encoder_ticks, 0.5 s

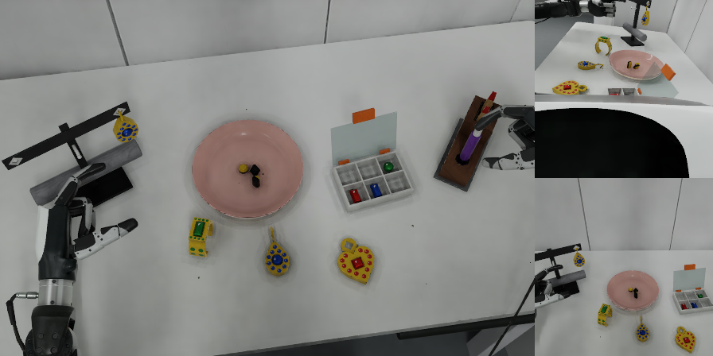R joints -20 -69 29 11 33 -2 15, 478 -362 166, 9 96 -25, 99 -6 13, 48, tips -62 118 175, -55 189 167, -41 122 106, -58 127 97, -85 124 93. L joints -2 21 4 -5 -15 2 -9, 463 231 176, 36 -93 11, 90 37 21, 88, tips -4 97 189, -5 208 179, 5 124 115, 23 129 113, 45 130 116. Camera -3 63 1093, 45 -7 -89, -14 -99 0
1817,1262,2376,2177,2429,2022,2224,48,-62,118,175,-55,189,167,-41,122,106,-58,127,97,-85,124,93,2024,2290,2090,1986,1876,2069,1949,88,-4,97,189,-5,208,179,5,124,115,23,129,113,45,130,116

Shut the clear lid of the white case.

1610,1316,2472,2216,2306,2074,2376,67,-62,112,176,-56,194,166,-41,122,106,-58,127,97,-85,124,93,2024,2290,2090,1986,1876,2069,1949,89,-4,97,189,-5,207,179,5,124,115,23,129,113,45,130,116
